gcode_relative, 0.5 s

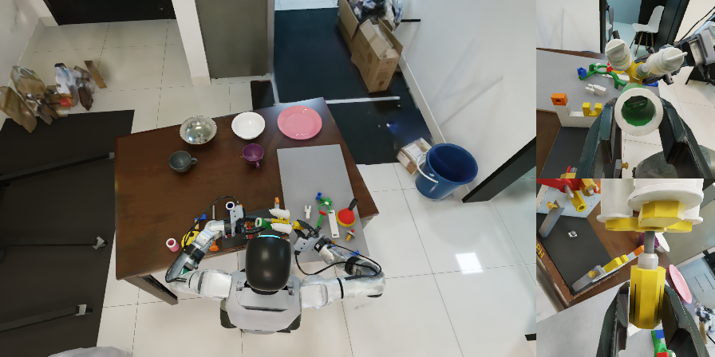R 275 -101 140, 69 71 -16, 58 -40 71, 27. L 250 29 194, 22 -97 -8, -97 -23 12, 36. Camera -181 -16 1235, 51 3 -86, 7 -100 0

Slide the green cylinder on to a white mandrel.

T1 G91 G1 X0.0 Y0.0 Z0.0 A0.0 B0.0 C0.0 S15.8
T2 G91 G1 X2.4 Y-15.3 Z-10.7 A0.0 B0.0 C0.0 S24.5
